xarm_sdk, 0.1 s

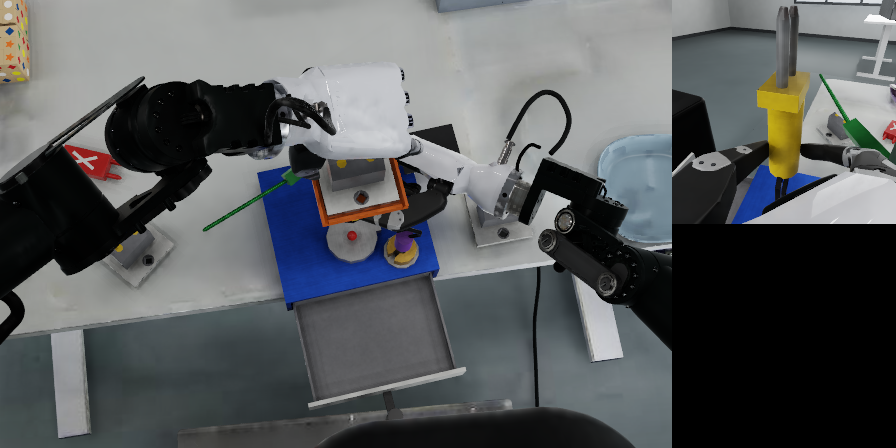R 415 0 177, -42 90 -14, 91 42 2, 21, tips -15 123 191, -16 172 200, -26 128 150, -48 134 144, -69 139 137. L 408 -1 332, -21 -4 -98, 19 -98 0, 71, tips 57 110 194, 58 201 201, 60 136 146, 80 139 136, 101 145 128. Camera 95 35 1181, 29 -1 -96, -5 -100 0
right.set_servo_cartesian([414.9, -0.1, 176.9, 173.0, -81.8, 122.0])
right.set_gripper_position(187)
right.move_thumb(-14.8, 123.4, 191.2)
right.move_index(-16.2, 172.2, 200.4)
right.move_middle(-26.3, 127.7, 149.8)
right.move_ring(-47.8, 134.2, 143.6)
right.move_little(-68.8, 139.5, 137.5)
left.set_servo_cartesian([407.6, -1.4, 332.2, 179.8, 12.2, 11.0])
left.set_gripper_position(626)
left.move_thumb(56.9, 109.9, 193.7)
left.move_index(58.1, 200.8, 200.8)
left.move_middle(59.8, 135.5, 146.3)
left.move_ring(79.8, 139.4, 136.4)
left.move_little(100.7, 144.7, 128.5)

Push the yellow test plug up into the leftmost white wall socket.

right.set_servo_cartesian([415.0, -0.1, 176.9, 172.9, -81.8, 122.0])
right.set_gripper_position(27)
right.move_thumb(-14.8, 123.0, 191.3)
left.set_servo_cartesian([409.6, -1.7, 326.6, 179.9, 12.0, 10.9])
left.set_gripper_position(598)
left.move_thumb(56.9, 109.8, 193.7)
